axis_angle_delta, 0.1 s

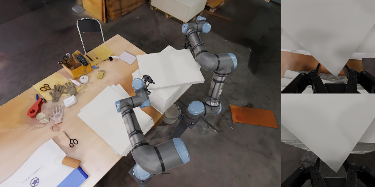R 387 -728 285, -12 40 -91, 99 7 -10, 65. L 397 -117 285, 17 -42 -89, -99 -9 -15, 65. Camera -55 401 1351, 36 -38 -85, -72 -69 0

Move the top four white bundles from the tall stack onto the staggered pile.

right position: 1.0 0.5 -0.4; rotation: 0.65 -0.54 0.53 9.7; gripper: 5.8
left position: -0.9 -0.4 -0.7; rotation: -0.56 0.65 0.51 10.0; gripper: 5.8
